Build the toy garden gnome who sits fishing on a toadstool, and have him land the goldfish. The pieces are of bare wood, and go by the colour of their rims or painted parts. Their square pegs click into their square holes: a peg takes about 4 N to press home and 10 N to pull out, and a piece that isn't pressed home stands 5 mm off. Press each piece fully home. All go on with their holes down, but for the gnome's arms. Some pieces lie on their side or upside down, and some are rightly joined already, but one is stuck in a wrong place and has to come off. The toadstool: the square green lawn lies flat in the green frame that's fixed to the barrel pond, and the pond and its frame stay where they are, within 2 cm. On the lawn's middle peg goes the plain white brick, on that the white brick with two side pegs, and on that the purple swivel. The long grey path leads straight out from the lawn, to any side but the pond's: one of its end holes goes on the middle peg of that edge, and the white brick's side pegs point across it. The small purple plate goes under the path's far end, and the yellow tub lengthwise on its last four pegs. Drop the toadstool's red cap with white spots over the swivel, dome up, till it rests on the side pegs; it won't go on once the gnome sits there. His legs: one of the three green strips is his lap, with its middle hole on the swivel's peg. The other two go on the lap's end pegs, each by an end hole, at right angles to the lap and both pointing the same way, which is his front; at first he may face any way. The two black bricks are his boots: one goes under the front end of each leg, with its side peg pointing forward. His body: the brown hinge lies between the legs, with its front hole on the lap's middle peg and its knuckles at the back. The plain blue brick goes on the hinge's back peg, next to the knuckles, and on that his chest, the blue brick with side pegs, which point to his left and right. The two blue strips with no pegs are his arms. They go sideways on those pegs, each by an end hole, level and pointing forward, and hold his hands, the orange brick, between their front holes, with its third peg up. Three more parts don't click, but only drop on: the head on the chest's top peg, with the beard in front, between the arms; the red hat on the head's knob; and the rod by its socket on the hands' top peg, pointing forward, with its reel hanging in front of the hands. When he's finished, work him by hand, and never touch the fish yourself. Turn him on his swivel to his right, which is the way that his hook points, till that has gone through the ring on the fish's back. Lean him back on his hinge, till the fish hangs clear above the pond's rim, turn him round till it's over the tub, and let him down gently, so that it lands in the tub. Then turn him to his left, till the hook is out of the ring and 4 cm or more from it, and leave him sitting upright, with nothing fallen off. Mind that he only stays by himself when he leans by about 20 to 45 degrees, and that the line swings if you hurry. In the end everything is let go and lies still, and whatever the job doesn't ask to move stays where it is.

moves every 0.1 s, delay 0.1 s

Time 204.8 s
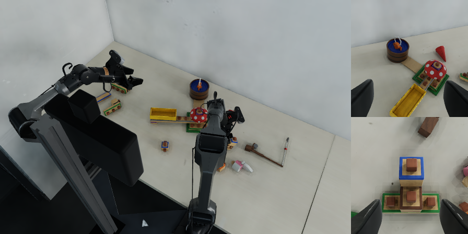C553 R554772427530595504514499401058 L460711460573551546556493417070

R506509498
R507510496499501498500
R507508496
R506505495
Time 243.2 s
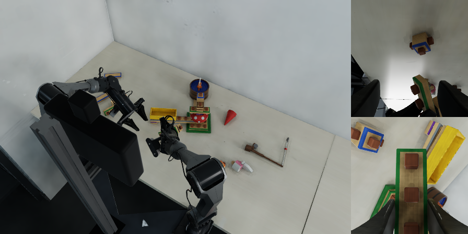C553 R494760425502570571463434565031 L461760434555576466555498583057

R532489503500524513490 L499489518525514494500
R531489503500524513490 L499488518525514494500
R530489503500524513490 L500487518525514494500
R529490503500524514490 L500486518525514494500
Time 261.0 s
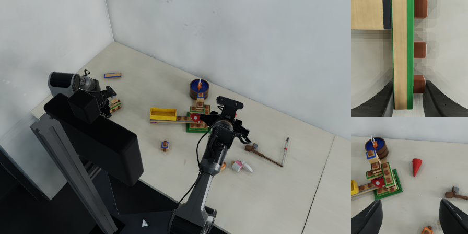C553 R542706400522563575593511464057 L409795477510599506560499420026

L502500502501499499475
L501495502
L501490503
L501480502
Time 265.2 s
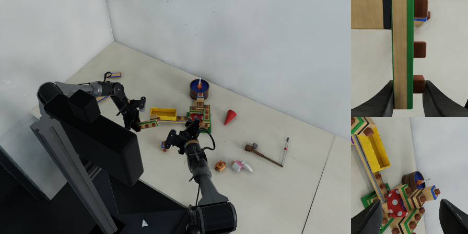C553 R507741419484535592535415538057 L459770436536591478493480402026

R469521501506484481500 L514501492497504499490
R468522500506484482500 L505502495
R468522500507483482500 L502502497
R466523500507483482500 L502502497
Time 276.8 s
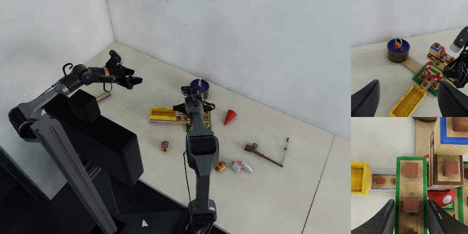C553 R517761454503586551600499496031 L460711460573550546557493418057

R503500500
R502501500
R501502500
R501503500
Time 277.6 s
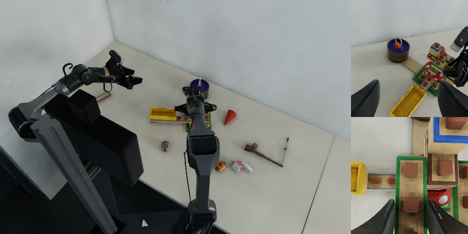C553 R518762454503586551600499496031 L460711460573550546557493418057

hold
R498499500500501500490
R497498500500502500490
R497500500
R498501500
R499502500
R499503500
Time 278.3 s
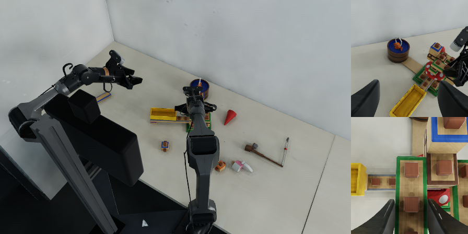C553 R518762454504586551600499494031 L460711460573550546557493418057

R499505499
R499505500
R498505500
R498505500
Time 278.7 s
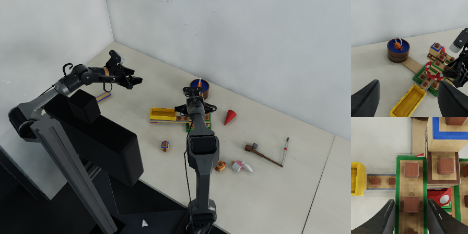C553 R518763454503586551600499494031 L460711460573550546557493418057

R498505499
R498505498
R498504498
R498503498
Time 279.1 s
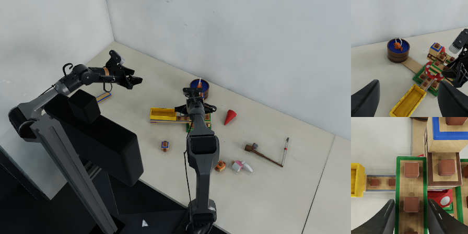C553 R518764454503586552600499494031 L460711460573550546557493418057

R498502498
R499502498
R499502498
R499501498
R500501499
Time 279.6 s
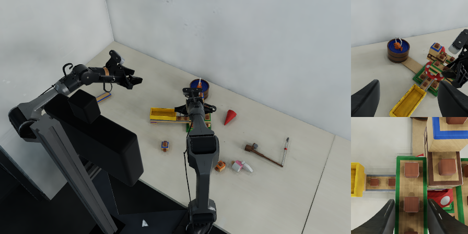C553 R518764454504586552600499494031 L460711460573550546557493418057

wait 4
R500504500498501500490
R500507500
R501512498496501500490
R501516495494500500490
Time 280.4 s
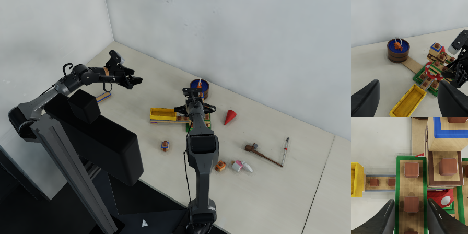C553 R518765454504586551600499494031 L460711460573550546557493418057

R501519493493500500490
R501521490492500500490
R500519491495500500490
R500518492497500500490
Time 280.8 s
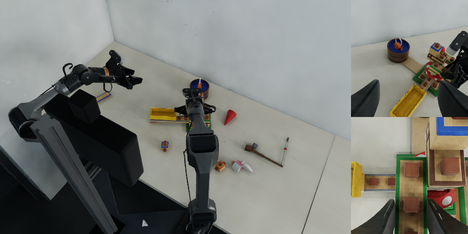C553 R518766454504586550600499493031 L460711460573550546557493418057

R500516492494500500490
R500515491489500500490
R500515491491500501490
R500516492494500502490
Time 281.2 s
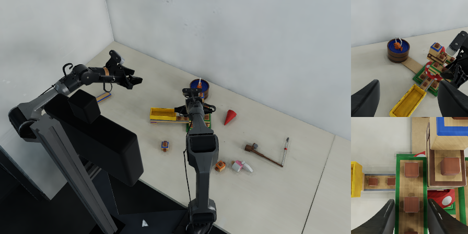C553 R518766454505587549600498494031 L460711460573550546557493418057

R500516492496500500490
R499516491496500498490
R500517490495501499490
R501517491495501501490
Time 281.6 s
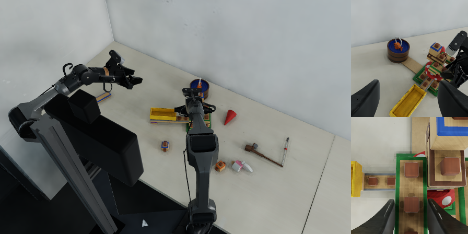C553 R518766454505587549600498494031 L460711460573550546557493418057

R501507495498500501490
R500498500501499501490
hold
hold
hold
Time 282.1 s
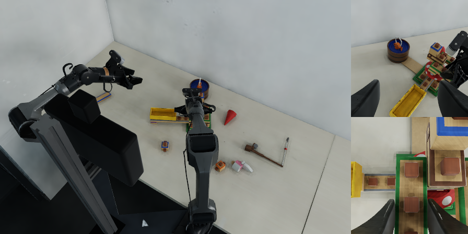C553 R518766454505587550600498493031 L460711460573550546557493418057

hold
hold
hold
hold
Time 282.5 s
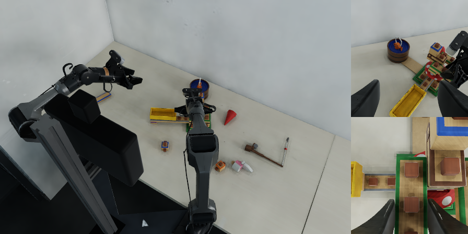C553 R518766454504587550600499494031 L460711460573550546557493418057

hold
hold
R500500500500501500519
R500500500500501500520
R500500500500501500516
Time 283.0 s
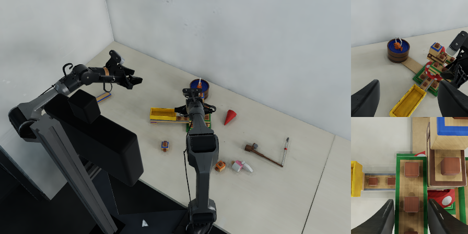C553 R518766454504587549600499494040 L460711460573550546557493418057

R499498501
R499497502
R500497502
R500497502
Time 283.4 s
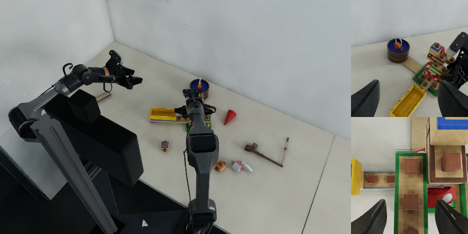C553 R518767454504587549600499493049 L460711460573550546557493418057

R500489496 L507511503500504507500
R499481491 L513522506499507514500
R498469484 L515527507499509518460
R498462479 L514531505498509520460
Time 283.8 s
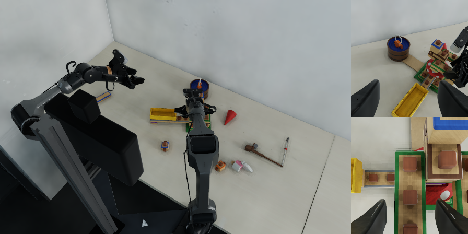C553 R518764452504587549600499493049 L463714462571555544554496416051

R499465479 L510527503499508517462
R502466478500500500509 L508524502499508516481
R505466476501500500509 L507525503499508516495
R505465476501501501505 L507525502499508515500
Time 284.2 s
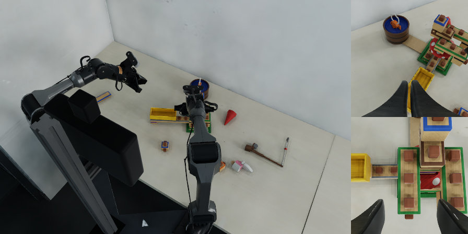C553 R518752446505587550600499492054 L467723464563568537547504412002

R508465475502501501500 L507526501498509516500
R511466474502502501500 L506527501498509516505
R512468475503503501500 L505526501498509516505
R513469473504503502500 L504527501498509516500
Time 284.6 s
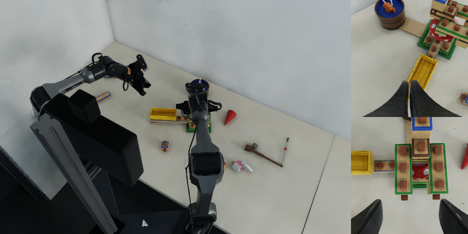C553 R521740438505585552600500490057 L470731466554578530538509408001

R515470472504504502500 L504527501498509516500
R515472473504503502500 L503526500497509515500
R515473472504504502500 L502527500497509515500
R516473471505504502500 L502528499497510516500
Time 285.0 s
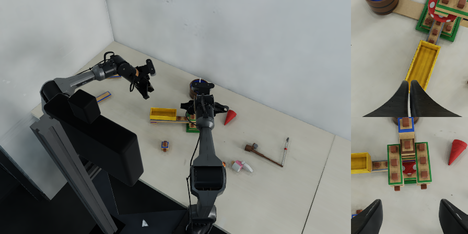C553 R525730430506583556599502486057 L473739467544587524527512405001

R516475471505504502500 L501527499497509515500
R516475470506505501500 L500527498496509515500
R517476469507505501500 L499528498496510516500
R516477471507505501500 L499527498496509515500
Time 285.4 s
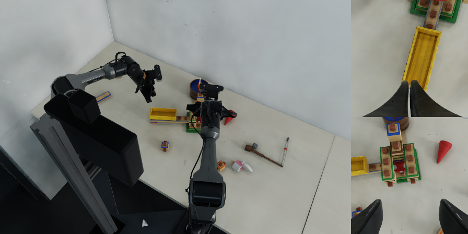C553 R531721421509579561598505480057 L475748467533593517516512402001

R516477470508506501500 L498528498496509515500
R516477469509507500500 L497528498495509515500
R515479469509507500500 L496527497495509515500
R513481472510506499500 L496527497495509514500
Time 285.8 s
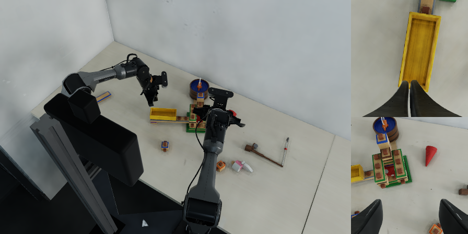C553 R537713411514573567596508472057 L476758468520597510505510401001

R511484476509506499500 L496524497495508513500
R509486480508505499500 L496521497496506511500
R508488485507504499500 L496517497496505509500
R507490488506503498500 L496514497497504508500
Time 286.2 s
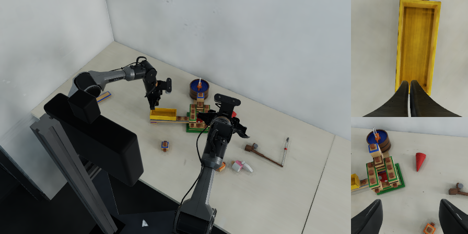C553 R541708402519566572593510466057 L476766468509599505497506400001

R504493493504502498500 L495508497497503506500
R502495497503501499500 L494507497497502505500
R501497500 L493507496497502505500
R501498501 L493508496497501505500
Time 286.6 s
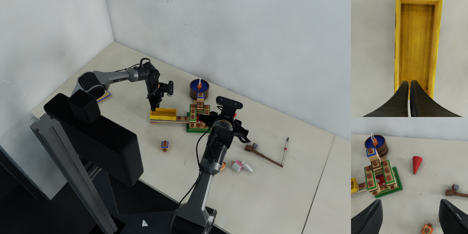C553 R542706400521564574593510464057 L476769468506600503495504400001

R501498501 L493508496497501505500
R501498501 L493508496497501504500
R501498501 L493507496497501504500
R501498501 L493504496498501503500
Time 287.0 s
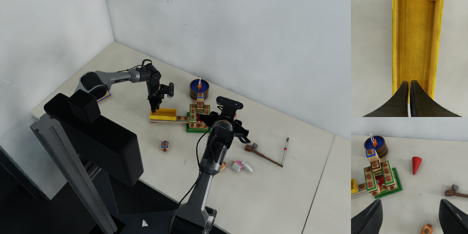C553 R542706400522564574592511463057 L476772468503600502494502400001

L493503496498501503500
L493502496498501503500
L493502496498501503500
L493502496498500503500
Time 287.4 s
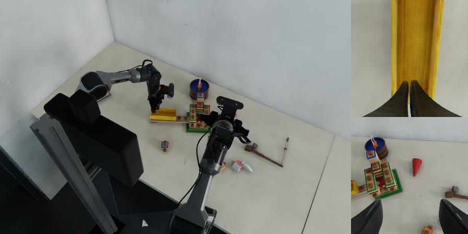C553 R542706400522563575593511464057 L476772468503600501494502400001

L493501497498500503500
L494501497498500503500
L495501497
L497501499
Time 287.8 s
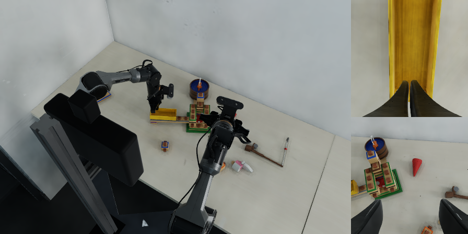C553 R542706400522563575593511464057 L475773467501600500494500400001

hold
hold
hold
L500507500
L500514500
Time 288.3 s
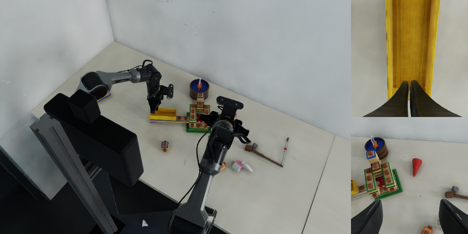C553 R542706400522563575593511464057 L475773467500600500494500400001

L501520500
L503522501
L504521503
L505520503502500497500
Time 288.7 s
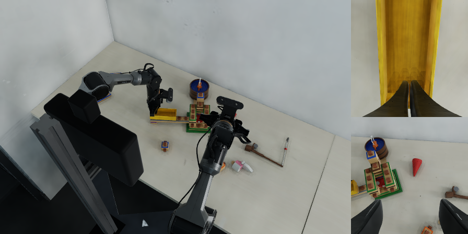C553 R542706400522563575593511464057 L473779466498600498494498400001

L505515503502500497500
L504511503
L504510502501500499500
L503512501
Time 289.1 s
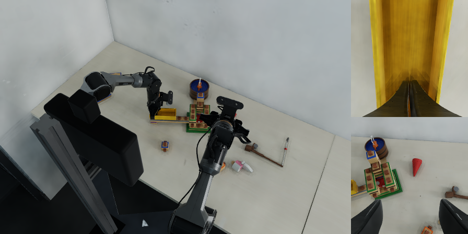C553 R542706400522563575593511464057 L473783466498600498494498400001

L501516500500500500500
L500519499499500501500
L499522498498499503500
L497525497497500504500
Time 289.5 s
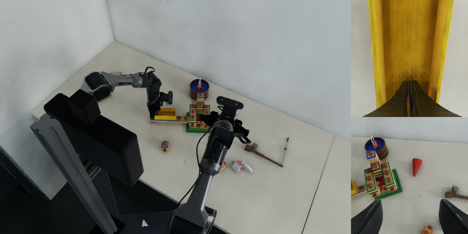C553 R542706400522563575593511464057 L473783466498600499494499400001

L498524497498500503500
L498522498498500503500
L498522498498499503500
L498522497498500503500
L500517499499500501500
L503511501500500499500
L504508502501500498500
L505504502502499497500
L505505502
L505506502
L505506502
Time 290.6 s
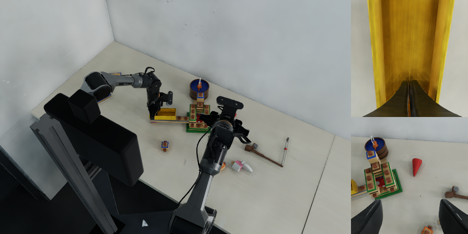C553 R542706400522563575593511464057 L473784466498600499494499400001

L505506502
L505506502
L505505502
L505505502
L505505502
L505505502
L505505502
L505505502
L505505502
L505505502
L502500501500500499500
L500495500500500500500
L508492500
L516490500
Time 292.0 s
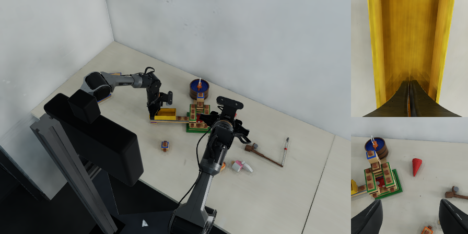C553 R542706400522563575593511464057 L473784466499600499494499400001

L526489500
L530490498501500498500
L525494498
L520498498
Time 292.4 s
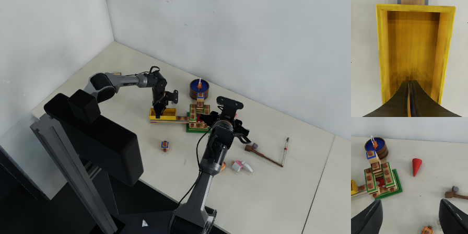C553 R542706400522563575593511464057 L481782466500600500493500400001

L512500499
L507500499
L503500499
L502502499
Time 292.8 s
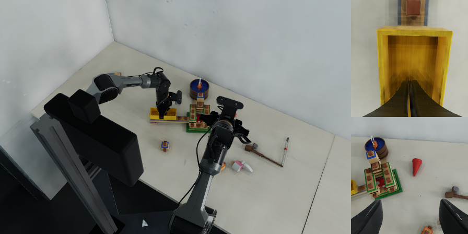C553 R542706400522563575593511464057 L484783466500600500493500400001

L502504498
L501506498499499501500
L499509497498499502500
L498512496498499503500
L496515495497500504500
L494518493496500505500
L491524491495500507500
L488531489494500509500
L488529490494499508500
L489528490494500508500
L493520493496500506500
L496512495498500503500
L499506497499500501500
L502502499500500500500
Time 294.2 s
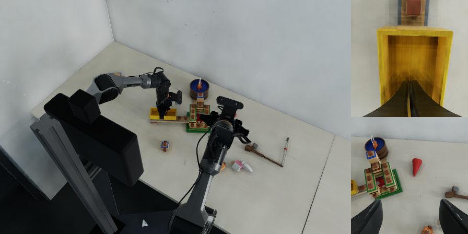C553 R542706400522563575593511464057 L484783466500600500493500400001

L502503499
L501504498
L501504498
L501504498
L501504498
L501504498
L501504498
L501504498
L501504498
L501504498
L501504498
L501504498
L501504498
L496512497498500503500
L490520495496500506500
L486529492495500508500
L481537489493500511500
L477542487492500513500
L474546485491500514500
L475542486492500514500
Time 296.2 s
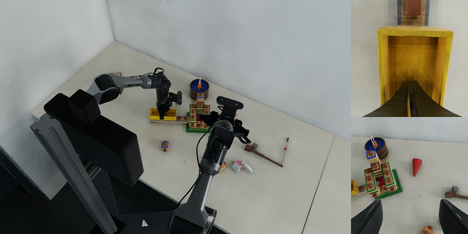C553 R542706400522563575593511464057 L484784466499600500493499400001

L476539486492500513500
L483527490494500509500
L489517494496500506500
L493510497498500503500
L497504499499500501500
L498501500500500500500
L500497501500500499500
L500497501
L500498501
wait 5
L499487500
L499476499
L498462500502499496500
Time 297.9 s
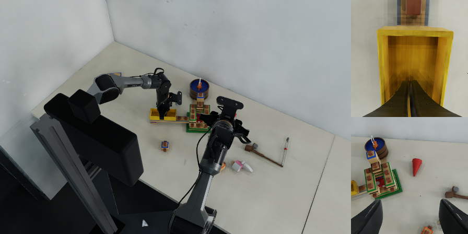C553 R542706400522563575593511464057 L484784466499600499493499400002

L497449502505499492500
L484456507503498492540
L470471511500498496540
L459485513497497499526
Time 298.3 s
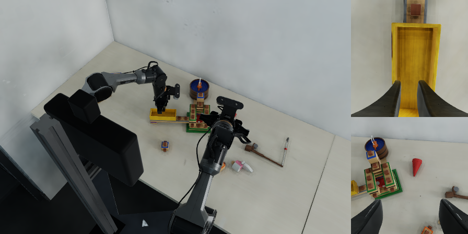C553 R542706400522563575593511464057 L482772468506600503494503400025

L458491516496497500507
L460492519496497499500
L462492521497498498500
L475492514498499498500
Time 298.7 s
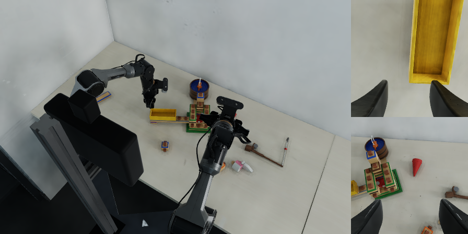C553 R542706400522563575593511464057 L468771474506600499498499400041

L476493515499499498500
L475493519499498497500
L470493523498498496500
L478493518499498497500
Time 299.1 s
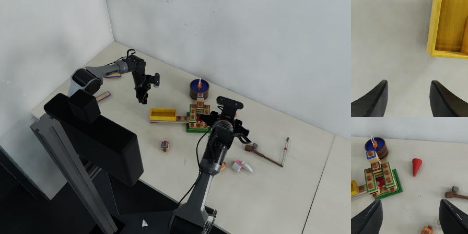C553 R542706400522563575593511464057 L460771481508600497500497400041

L479493519500498497500
L478493521500498497500
L474494527500498496500
L481494521501499497500
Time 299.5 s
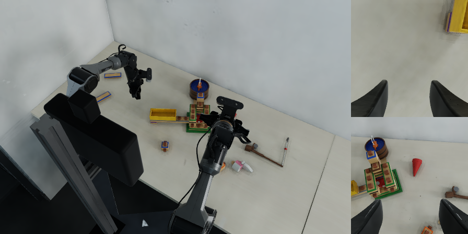C553 R542706400522563575593511464057 L451771488511599496503496400041

L481494522501499497500
L480494525502499496500
L477494531502499496500
L482494523502499497500
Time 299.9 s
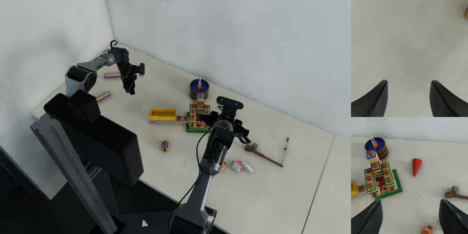C553 R542706400522563575593511464057 L444771497514599497505497400041

L482494523502499497500
L480494525503499497500
L476494530503499496500
L482494522503498497500
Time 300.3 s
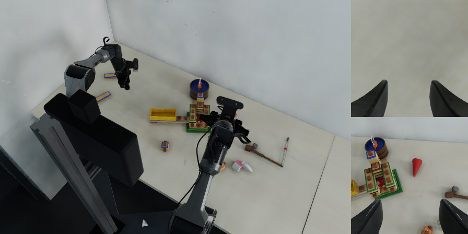C553 R542706400522563575593511464057 L437771505517599500507499400041

L481495522503499497500
L479495525504499497500
L475495531505499497500
L481494523504499498500
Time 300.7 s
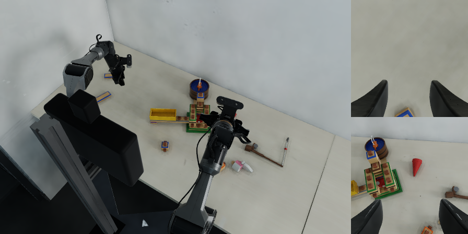C553 R542706400522563575593511464057 L429772513519598503508501400041

L481495524504499498500
L479495526505499497500
L475496531505499497500
L481495522504499498500
